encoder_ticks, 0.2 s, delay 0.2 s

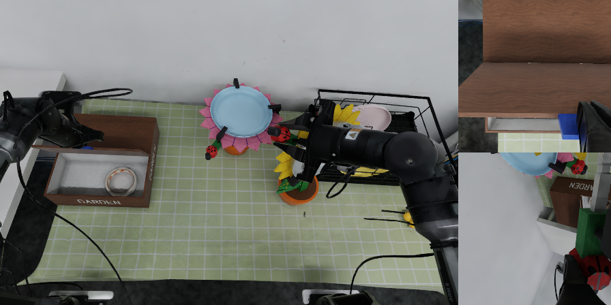R joints 8 68 -71 37 60 96, 294 -144 430, 52 59 -62, -85 29 -45, 29. L joints 2 95 -70 -3 51 1, 374 303 241, 28 -1 -96, -2 -100 1, 0. Camera 5 -2 893, 47 -7 -88, -1 -100 8
2144,2821,1236,2466,2732,3140,29,2072,3130,1255,2017,2633,2063,0

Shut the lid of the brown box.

1807,2787,1344,2764,2801,3106,16,2078,3118,1468,2013,2509,2081,0
